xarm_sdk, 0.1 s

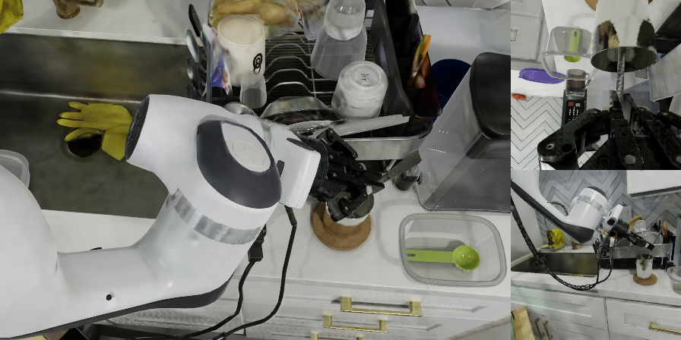R 629 -216 392, 59 -59 -55, 71 71 0, 11. Camera 313 -261 963, 35 29 -89, 64 -77 1
arm.set_servo_cartesian([629.0, -216.0, 391.6, -179.5, 56.9, 135.4])
arm.set_gripper_position(109)

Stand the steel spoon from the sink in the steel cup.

arm.set_servo_cartesian([631.1, -217.4, 383.3, -179.7, 57.1, 135.3])
arm.set_gripper_position(0)
